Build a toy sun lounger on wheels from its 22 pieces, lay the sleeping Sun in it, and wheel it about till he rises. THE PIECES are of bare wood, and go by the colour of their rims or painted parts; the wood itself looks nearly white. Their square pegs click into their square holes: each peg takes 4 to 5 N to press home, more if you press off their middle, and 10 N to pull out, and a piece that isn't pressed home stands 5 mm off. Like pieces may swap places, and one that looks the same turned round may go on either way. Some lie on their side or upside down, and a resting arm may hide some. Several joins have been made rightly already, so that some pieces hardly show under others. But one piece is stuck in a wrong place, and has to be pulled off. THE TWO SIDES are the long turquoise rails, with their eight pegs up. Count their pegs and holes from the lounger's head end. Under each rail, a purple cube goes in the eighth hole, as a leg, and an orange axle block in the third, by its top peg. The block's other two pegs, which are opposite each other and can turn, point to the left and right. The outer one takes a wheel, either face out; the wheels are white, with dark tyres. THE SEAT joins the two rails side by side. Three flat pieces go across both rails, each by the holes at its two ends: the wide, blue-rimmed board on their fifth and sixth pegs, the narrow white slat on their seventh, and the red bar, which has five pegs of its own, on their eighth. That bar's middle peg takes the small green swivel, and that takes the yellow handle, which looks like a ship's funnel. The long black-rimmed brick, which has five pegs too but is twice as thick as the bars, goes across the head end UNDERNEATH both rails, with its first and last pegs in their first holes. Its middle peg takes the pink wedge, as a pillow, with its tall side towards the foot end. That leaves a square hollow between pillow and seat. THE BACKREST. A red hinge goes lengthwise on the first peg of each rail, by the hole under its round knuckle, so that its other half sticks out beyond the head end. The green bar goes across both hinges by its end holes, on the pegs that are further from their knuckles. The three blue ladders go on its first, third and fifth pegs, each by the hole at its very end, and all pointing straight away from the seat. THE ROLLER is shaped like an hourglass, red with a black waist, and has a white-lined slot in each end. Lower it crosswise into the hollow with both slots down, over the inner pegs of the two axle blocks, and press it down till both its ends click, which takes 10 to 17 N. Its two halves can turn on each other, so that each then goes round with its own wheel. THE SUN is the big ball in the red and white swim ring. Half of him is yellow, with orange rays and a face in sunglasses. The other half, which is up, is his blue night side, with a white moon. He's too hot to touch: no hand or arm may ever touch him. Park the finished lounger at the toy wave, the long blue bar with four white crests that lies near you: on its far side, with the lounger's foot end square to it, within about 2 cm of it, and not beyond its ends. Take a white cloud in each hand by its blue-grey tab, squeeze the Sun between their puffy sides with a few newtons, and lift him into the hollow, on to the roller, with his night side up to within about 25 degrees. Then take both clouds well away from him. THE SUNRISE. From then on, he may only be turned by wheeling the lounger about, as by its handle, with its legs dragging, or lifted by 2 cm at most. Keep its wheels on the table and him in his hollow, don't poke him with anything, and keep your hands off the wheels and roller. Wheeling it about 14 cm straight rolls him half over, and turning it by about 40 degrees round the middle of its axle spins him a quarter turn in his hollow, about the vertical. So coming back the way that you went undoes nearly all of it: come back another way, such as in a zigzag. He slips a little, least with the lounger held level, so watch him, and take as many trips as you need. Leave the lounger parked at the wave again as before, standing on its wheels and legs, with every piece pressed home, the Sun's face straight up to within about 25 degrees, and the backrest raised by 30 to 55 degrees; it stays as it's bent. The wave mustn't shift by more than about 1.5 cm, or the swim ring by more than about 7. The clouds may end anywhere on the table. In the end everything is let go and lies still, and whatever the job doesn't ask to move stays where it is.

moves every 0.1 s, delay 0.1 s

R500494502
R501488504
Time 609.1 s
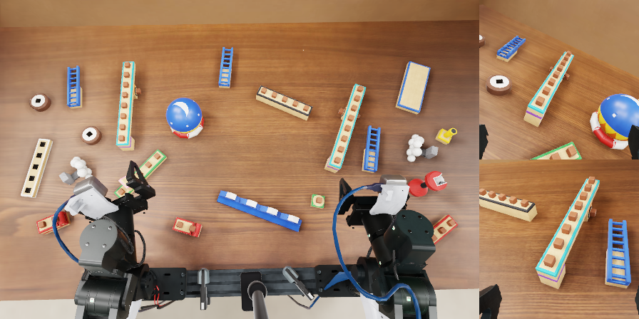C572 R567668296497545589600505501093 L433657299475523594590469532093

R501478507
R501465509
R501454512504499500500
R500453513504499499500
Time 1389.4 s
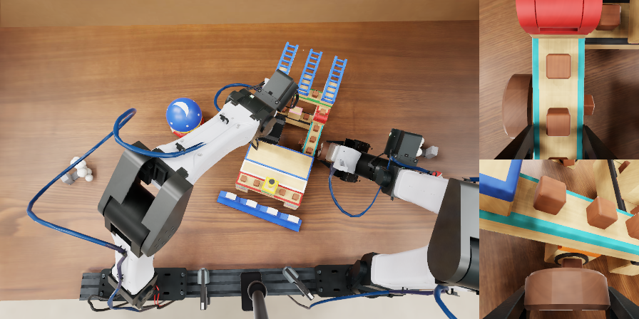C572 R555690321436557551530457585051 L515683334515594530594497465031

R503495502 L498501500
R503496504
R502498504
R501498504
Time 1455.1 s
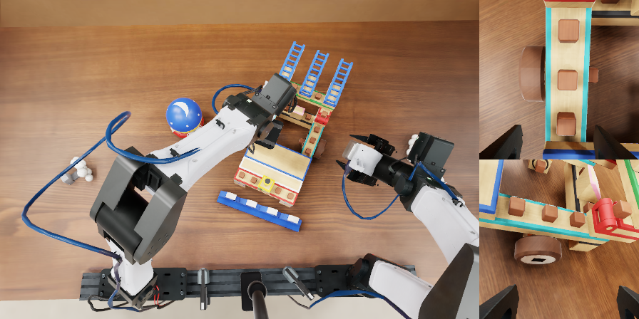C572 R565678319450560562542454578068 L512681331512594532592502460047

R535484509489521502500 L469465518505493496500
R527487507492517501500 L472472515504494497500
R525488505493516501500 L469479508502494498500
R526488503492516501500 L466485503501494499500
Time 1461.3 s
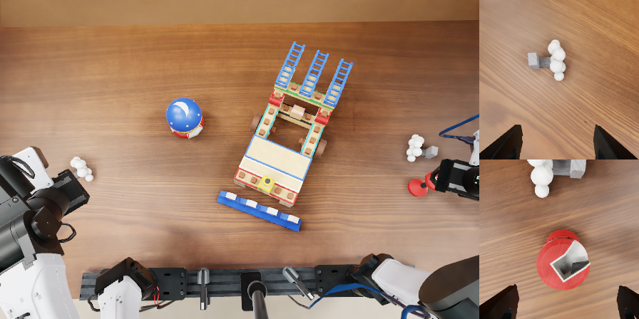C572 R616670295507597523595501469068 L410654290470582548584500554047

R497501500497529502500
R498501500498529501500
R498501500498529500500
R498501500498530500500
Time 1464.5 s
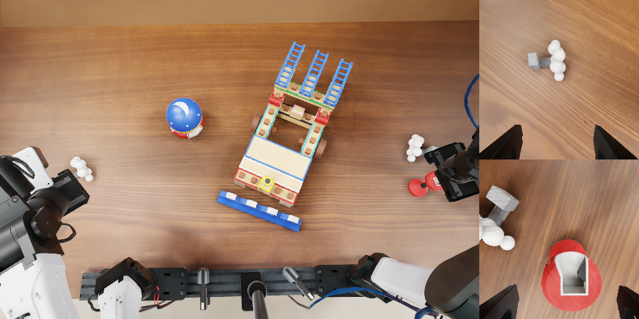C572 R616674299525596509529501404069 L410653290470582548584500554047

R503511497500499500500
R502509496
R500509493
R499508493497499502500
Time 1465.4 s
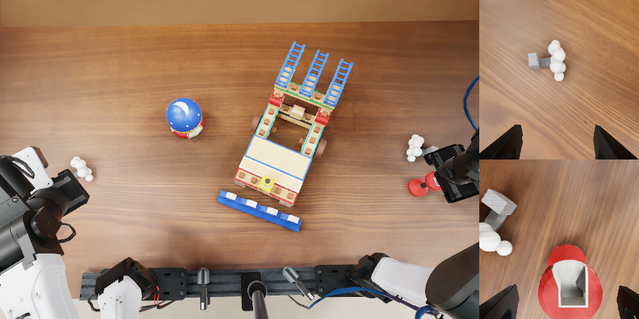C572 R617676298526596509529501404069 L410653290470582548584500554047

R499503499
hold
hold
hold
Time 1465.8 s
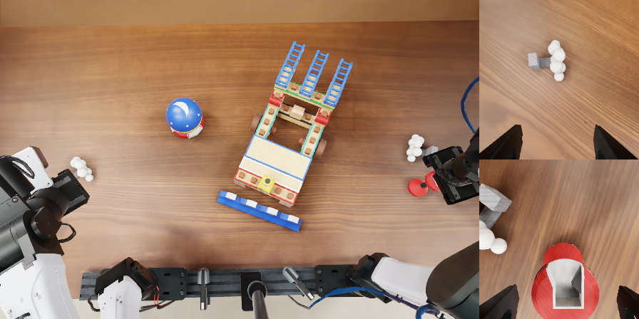C572 R617677298525597508530500405069 L410653290470582548584500554047

R499503501
R499506501
R499506501
R499506501
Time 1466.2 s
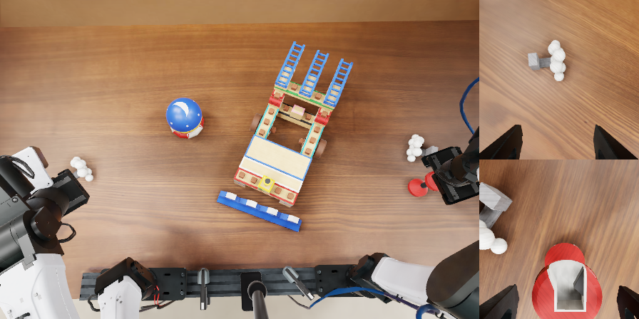C572 R617678298525597508530501405069 L410653290470582548584500554047

R499505501
R499505501
R499505501
R499503501
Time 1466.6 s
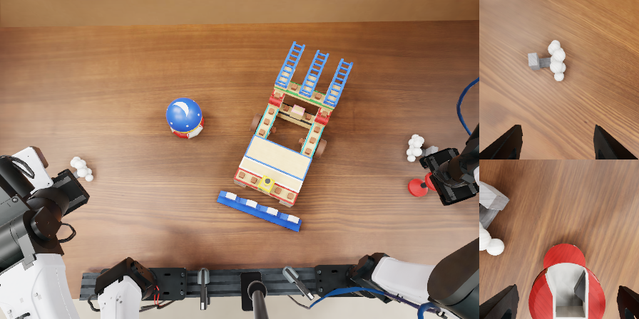C572 R617680298524597508530501405069 L410653290470582548584500554047

hold
hold
hold
R499500501500500500460
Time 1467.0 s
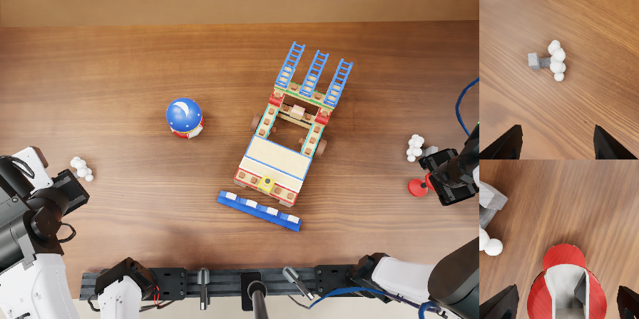C572 R617681298524597508530501405069 L410653290470582548584500554047

R499500501500500500460
R500500501500500500460
R500500501500500500460
R500500501500500500460
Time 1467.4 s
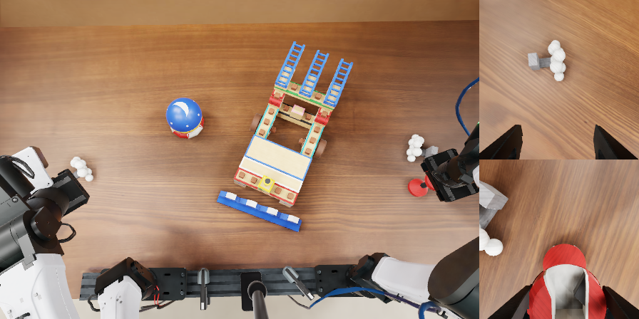C572 R617681298524597508530501405047 L410653290470582548584500554047

R499495501
R499490501
R500482501
R502473502
R505467506503500497490
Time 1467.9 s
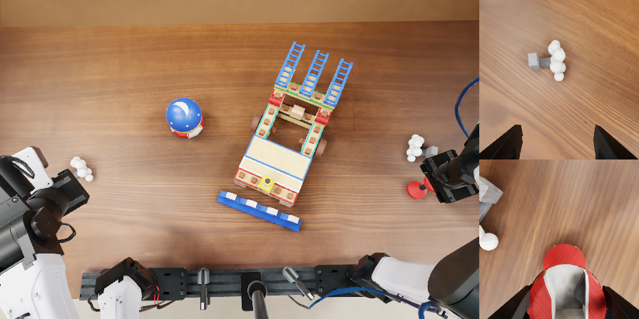C572 R616680296522597505530498405047 L410653290470582548584500554047

R507463509505501496490
R507469508505501496490
R507476508505501496490
R506481507505500496490
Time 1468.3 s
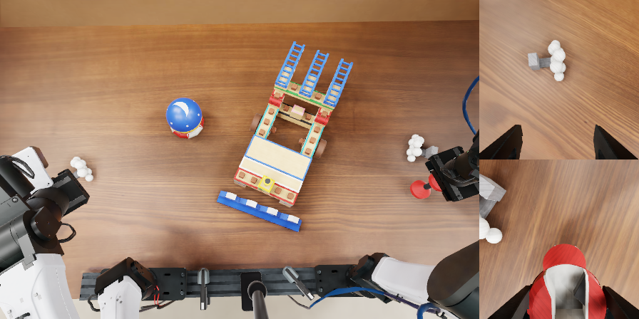C572 R616675296521598504530498405047 L410653290470582548584500554047

R505483506505500496490
R505483506504500496490
R505483506504500496490
R505485505504501497490
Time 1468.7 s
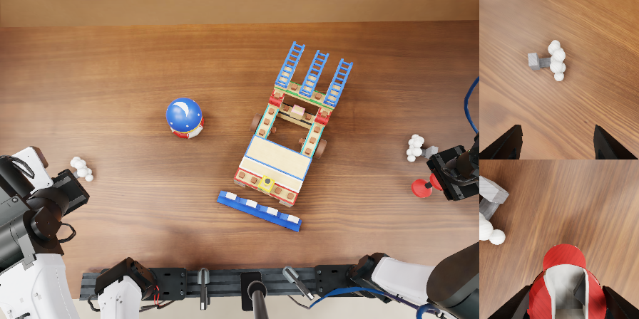C572 R616674297522597506530499405047 L410653290470582548584500554047

R503491503502501498490
R501496500
hold
hold
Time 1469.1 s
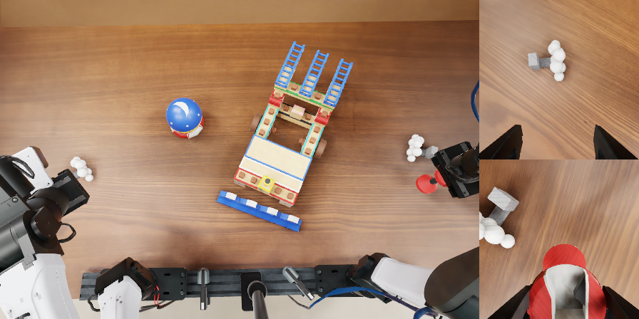C572 R617671298524597508530500405047 L410653290470582548584500554047

hold
hold
R496489506502499501490
R491479513503499503490
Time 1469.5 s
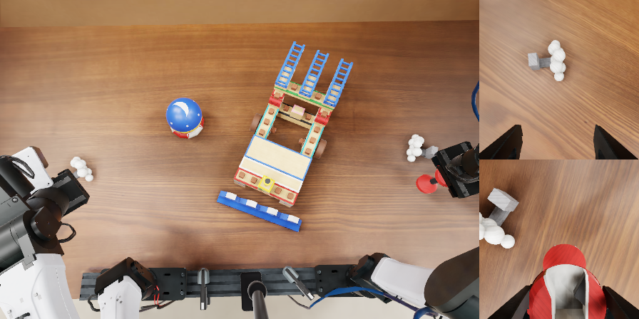C572 R617670298524597507529500404047 L410653290470582548584500554047

R485471522506498504490 L504500504500504500500
R480470528507498506490 L507499508500507501500
R476472528507498508490 L510499511500510501500
R482484521505499507490 L508499510500508500500
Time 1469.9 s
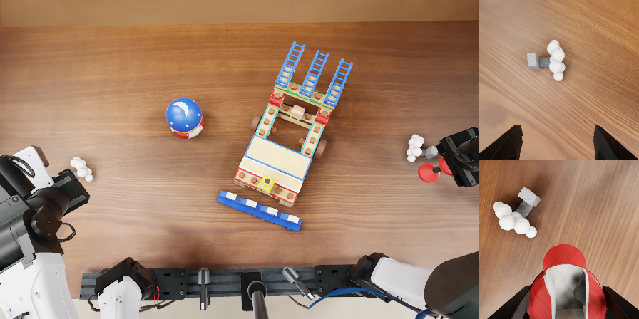C572 R613659303522597512531505405047 L410654290471583548585500552047

R480489522504499509490 L511498514501511500500
R475491522503498511490 L514497518502515500500
R470485528505498512490 L518496521502518500500
R478491522504499510490 L515497516502514500500
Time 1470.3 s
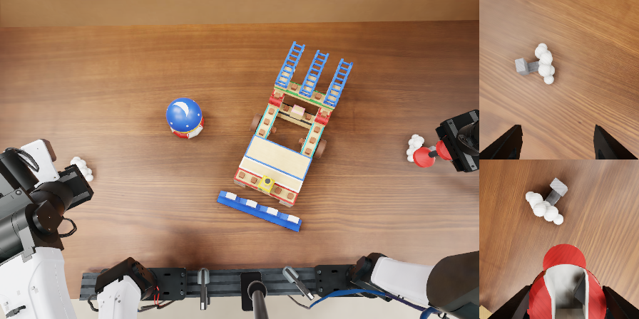C572 R607652310516597517533511406047 L413653294475583550590501544047

R476492522503499511490 L516497516502515500500
R471492522502498512490 L518497518502517500500
R465488527503497513490 L521496521502519500500
R473493521503498511490 L517497516502515500500
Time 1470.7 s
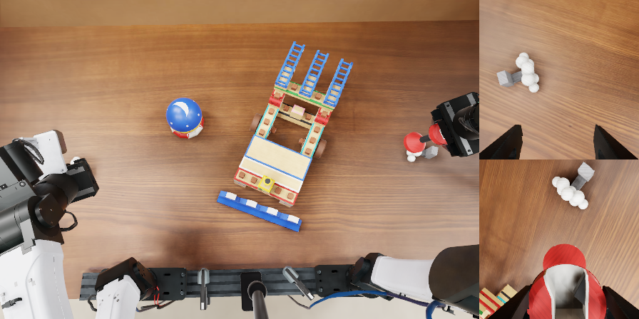C572 R600646316509597521533517407047 L417653298482582554595501531047

R472495520502499511490 L517497515503515500500
R467495520501498513490 L519497516503516500500
R461492524502497514490 L523496518503519500500
R471496518501498512490 L519497514503515500500
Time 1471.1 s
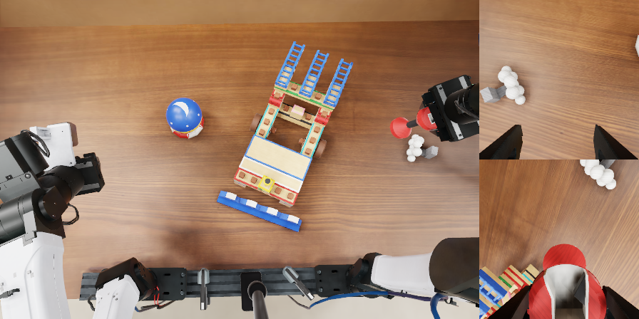C572 R592641322500597525533524409047 L421653302489582556598501517047

R469497517500499512490 L520496514503515500500
R464497517499498513490 L522496515503517500500
R456495521500497515490 L525497517503519500500
R467499516499498513490 L519497513503515499500
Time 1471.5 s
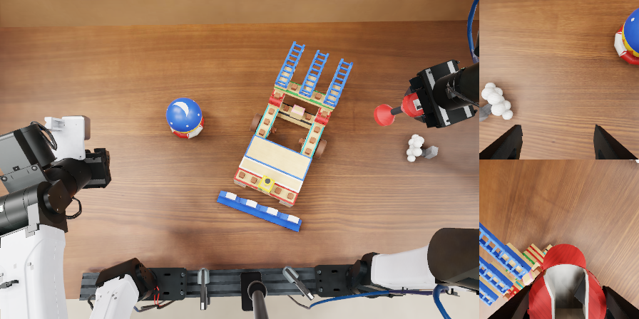C572 R582637327491596527533529410047 L426652306497581559600502503047

R466501514498498513490 L521497512503515499500
R462501513497498514490 L523496513503517499500
R453500515498497516490 L527496515504519500500
R464502512498498513490 L521497511503515500500
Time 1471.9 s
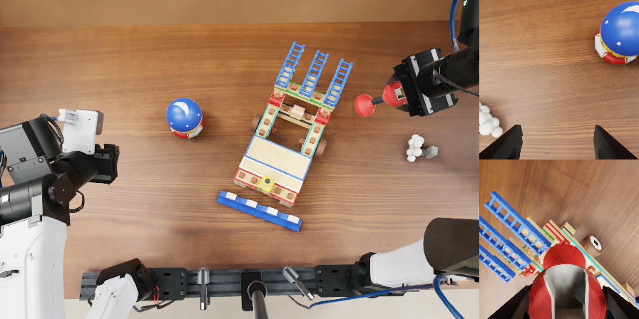C572 R572634331482594528532532411047 L431652310505580560599502490047

R463503510496498513490 L522496510503515499500
R460503510496498514490 L524496511504516499500
R451504510495496516490 L529496513504519499500
R463505507495497513490 L523497509503515499500
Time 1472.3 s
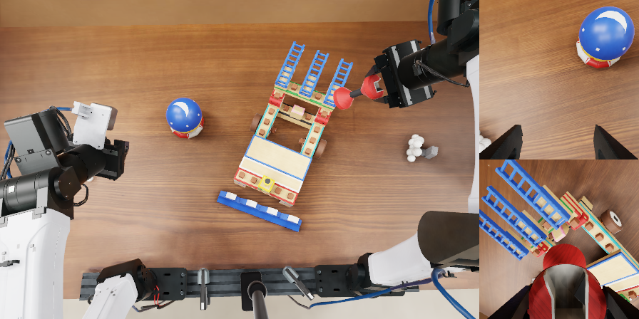C572 R561632334472592526531535411047 L436651313512579560597503476047

R462506506495497513490 L523496509503515499500
R459507505494497514490 L526496509504517499500
R450508505493496516490 L530495511505519499500
R462508505494497513490 L524497507504515499500
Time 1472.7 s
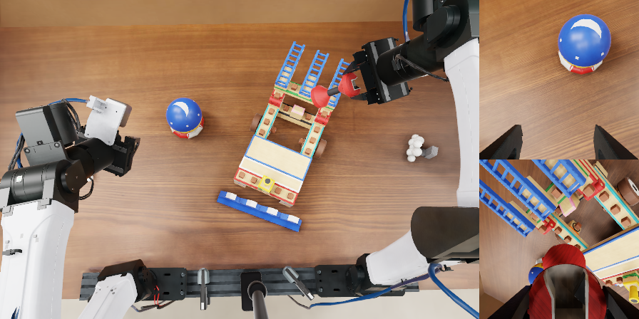C572 R550632335462590523530535411047 L442651315520578559593504463047

R462509504494497513490 L524496506504515499500
R458510503494497513490 L527496507504517499500
R450512501492496515490 L531496508505519499500
R462514498491497512490 L524496506504515498500
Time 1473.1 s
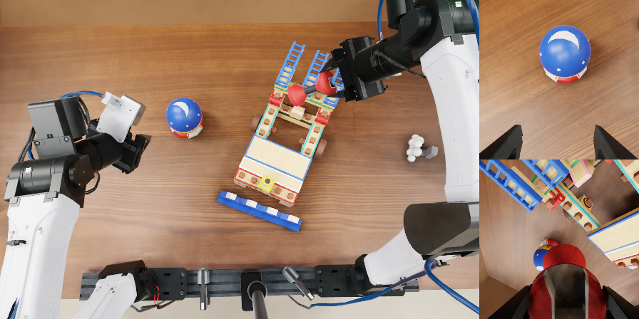C572 R538632336453586520529537412047 L448650317528576558587505451047

R463519495489497512490 L525496504504515498500
R460522494488496512490 L528495505504517498500
R452526491487495513490 L533496505505519498500
R464524492488496511490 L525496504504515498500
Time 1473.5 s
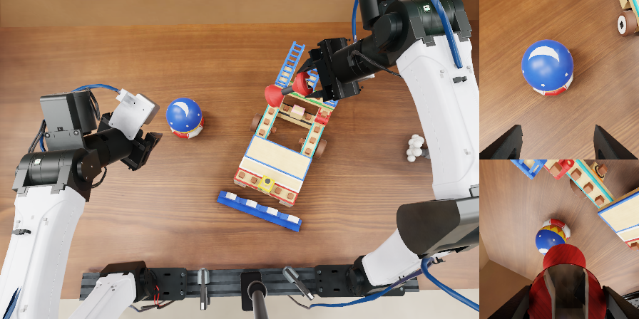C572 R527634336444582515529536411047 L454650319536575556580507440047

R466526489486496510490 L525496502504515498500
R463528487486496510490 L528496502505517498500
R456532486485495511490 L533496502505519498500
R466528486486496509490 L526497501504515498500
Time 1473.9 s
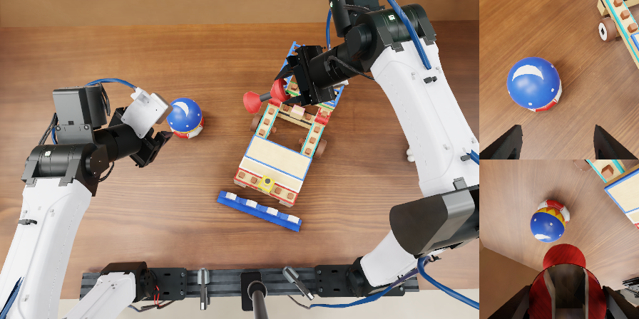C572 R517637334438578509529534410047 L461649320543573553571509430047

R469530485485496509490 L528496501505517498500
R468533485486496509490 L533495500506519497500
R470534485486496508490 L533496500505519497500
R473535482485495507490 L535496498505520497491
